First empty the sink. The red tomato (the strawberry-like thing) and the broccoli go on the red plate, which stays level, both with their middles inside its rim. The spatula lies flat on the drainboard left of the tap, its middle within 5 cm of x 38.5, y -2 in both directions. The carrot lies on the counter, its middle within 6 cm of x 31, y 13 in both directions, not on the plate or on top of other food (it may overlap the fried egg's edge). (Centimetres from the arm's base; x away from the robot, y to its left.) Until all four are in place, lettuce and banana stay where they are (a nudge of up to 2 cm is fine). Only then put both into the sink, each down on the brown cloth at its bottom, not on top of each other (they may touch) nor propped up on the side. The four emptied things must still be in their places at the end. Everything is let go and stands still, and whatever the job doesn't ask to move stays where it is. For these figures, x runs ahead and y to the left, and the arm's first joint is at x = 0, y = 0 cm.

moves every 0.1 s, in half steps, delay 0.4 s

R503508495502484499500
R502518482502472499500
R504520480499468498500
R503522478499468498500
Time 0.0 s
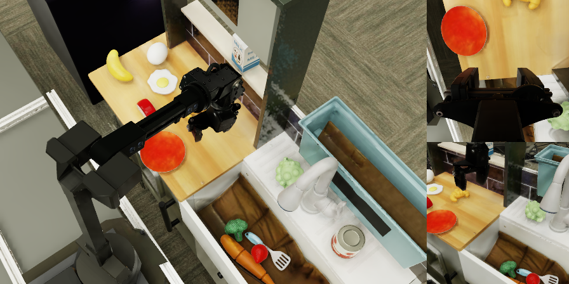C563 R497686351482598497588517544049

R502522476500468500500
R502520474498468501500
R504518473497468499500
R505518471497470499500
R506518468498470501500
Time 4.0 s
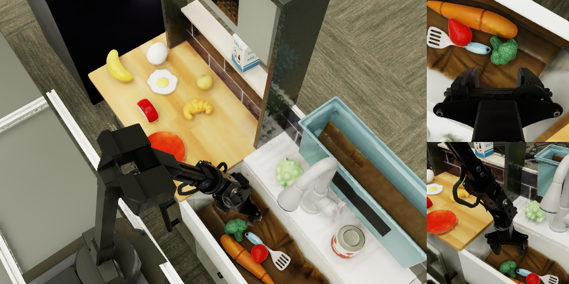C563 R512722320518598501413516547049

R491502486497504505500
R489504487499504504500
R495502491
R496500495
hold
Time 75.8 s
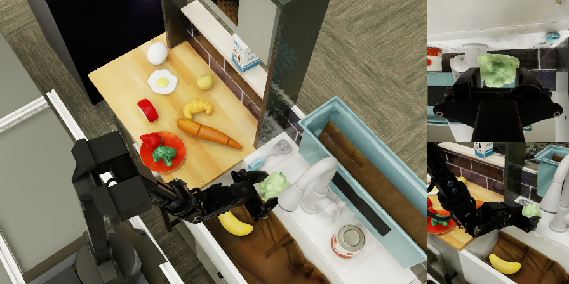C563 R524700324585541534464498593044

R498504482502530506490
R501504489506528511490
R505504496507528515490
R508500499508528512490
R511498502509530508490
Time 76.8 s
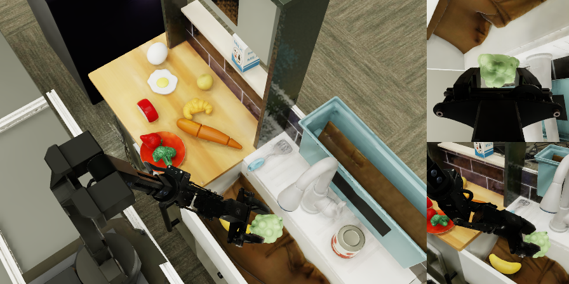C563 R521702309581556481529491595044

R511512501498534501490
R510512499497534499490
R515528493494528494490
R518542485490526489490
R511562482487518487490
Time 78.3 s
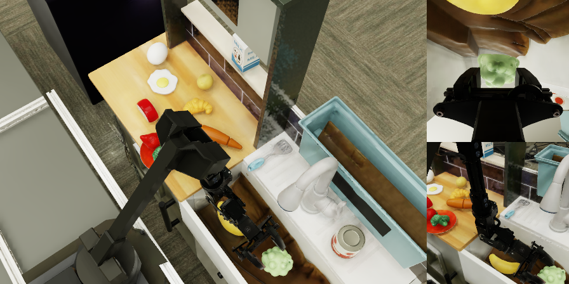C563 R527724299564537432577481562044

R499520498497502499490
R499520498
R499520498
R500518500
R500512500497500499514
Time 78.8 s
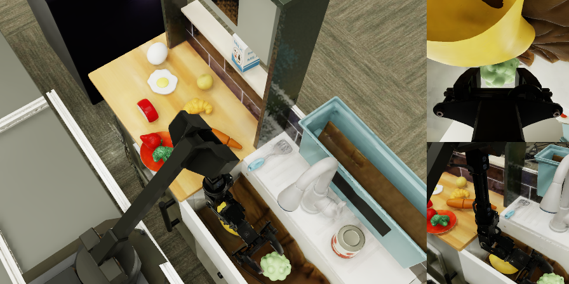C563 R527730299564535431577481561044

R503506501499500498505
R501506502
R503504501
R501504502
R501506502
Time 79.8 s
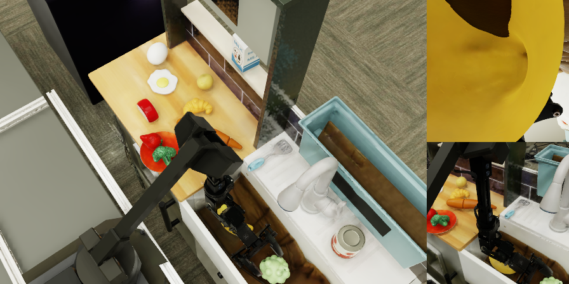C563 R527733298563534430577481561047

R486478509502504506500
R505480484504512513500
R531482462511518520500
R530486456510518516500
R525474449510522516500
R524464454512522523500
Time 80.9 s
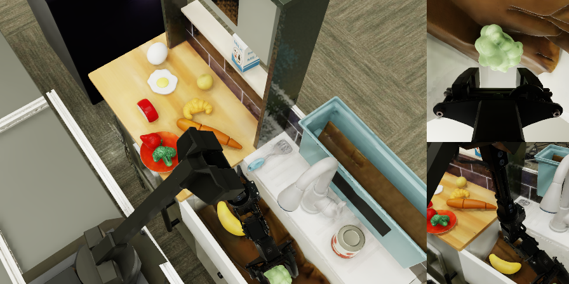C563 R532726288541551425588498547047

R473426507517474511500
R484454503512486504500
R495480497506500498500
R497498499
R496500499
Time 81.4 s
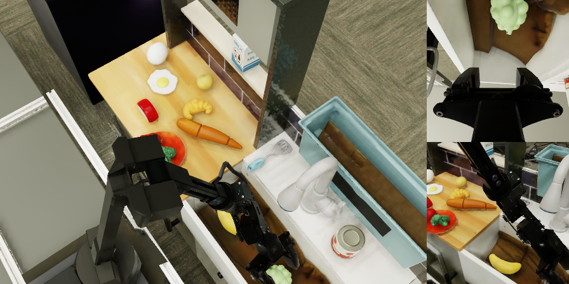C563 R528709289546568443574506567047

hold
hold
hold
hold
hold
hold
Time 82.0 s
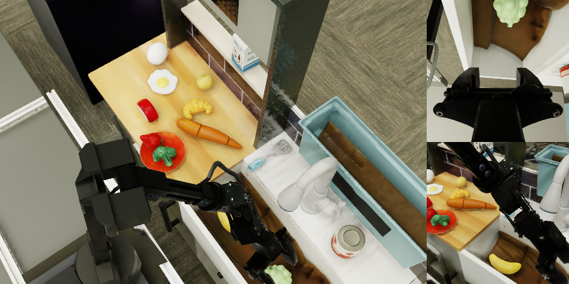C563 R527704289547570447572504569047

hold
hold
hold
hold
hold
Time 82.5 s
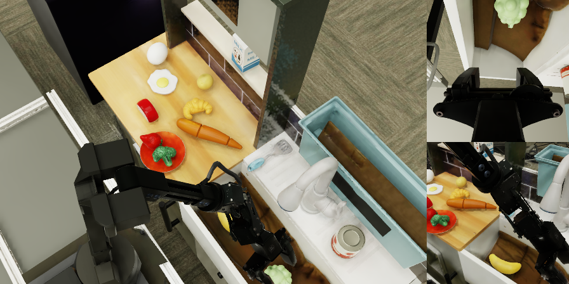C563 R527704289547571447572504569047

hold
hold
hold
hold
hold
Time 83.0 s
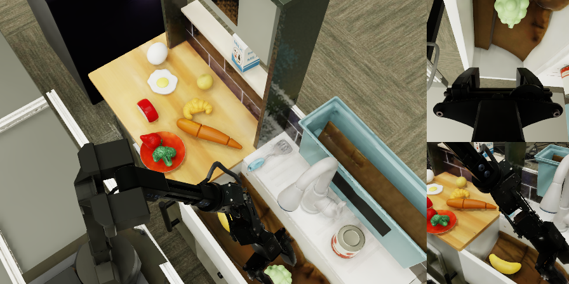C563 R527704289547571447572504569047

hold
hold
hold
hold
hold
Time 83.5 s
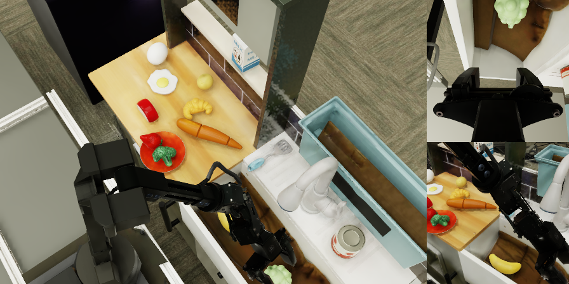C563 R527704289547571447572504569047

done
